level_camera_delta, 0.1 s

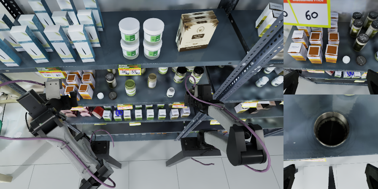R 318 852 428, 2 83 56, 100 -2 -2, 90. L -347 606 334, -6 55 83, 100 0 8, 90. Camera 905, 0 88 48, 100 0 0

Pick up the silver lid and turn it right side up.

R499486527515504501500
